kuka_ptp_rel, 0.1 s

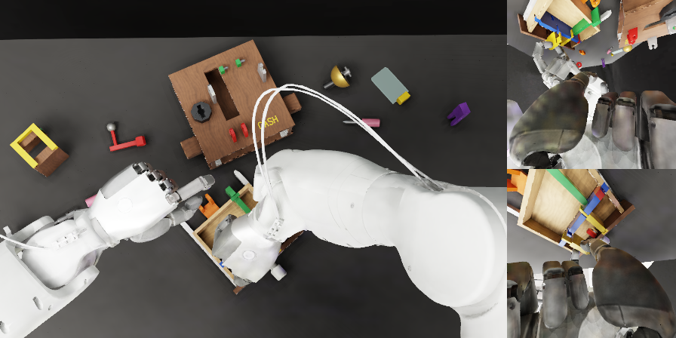R joints 106 -2 -62 75 -132 -48 27, 333 -8 60, 10 9 -99, 54 -84 -3, 7, tips -44 -84 190, -41 -98 189, -23 -75 100, -5 -78 94, 15 -85 83. L joints 79 -51 -20 91 -116 -44 8, 429 53 176, 27 -67 -69, 59 -45 67, 15, tips -39 85 193, -38 107 192, -17 77 102, 2 78 96, 21 80 84. Camera 260 -6 1026, 23 -3 -97, -11 -99 0

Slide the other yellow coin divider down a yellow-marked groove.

R: PTP_REL {A1 -0.29, A2 0.08, A3 -0.04, A4 -0.33, A5 -0.07, A6 -0.07, A7 -0.03}
R: GRIP(0.0)
L: GRIP(17.6)
